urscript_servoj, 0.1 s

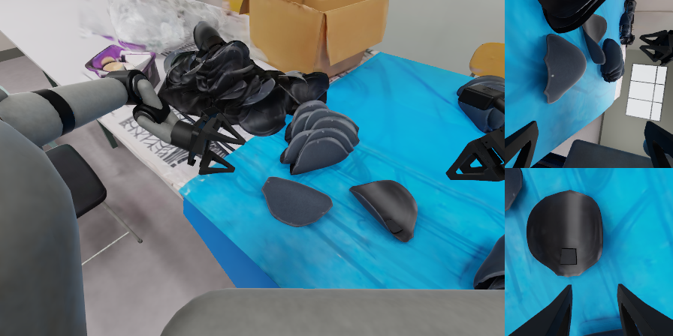R joints -77 99 -73 -125 77 52 -19, 363 -303 166, 29 25 -92, 46 -88 -10, 37. L joints -56 44 -54 -72 82 75 -63, 457 100 111, -22 -93 -29, -6 -28 96, 89. Torso joints 520. Base. Camera 64 59 483, 69 0 -72, 1 -100 0
servoj([-1.3471, 1.7274, -1.2767, -2.1900, 1.3378, 0.9095, -0.3372]) # right
rq_move(149) # right
servoj([-0.9751, 0.7594, -0.9503, -1.2547, 1.4235, 1.3080, -1.1062]) # left
rq_move(2) # left
set_torso([0.520])
set_base([0.000, 0.000, 0.0000])

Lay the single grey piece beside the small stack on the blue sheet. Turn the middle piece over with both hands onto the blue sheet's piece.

servoj([-1.3400, 1.7240, -1.2770, -2.1857, 1.3378, 0.9034, -0.3228]) # right
rq_move(150) # right
servoj([-0.9733, 0.7583, -0.9503, -1.2547, 1.4664, 1.2898, -1.0769]) # left
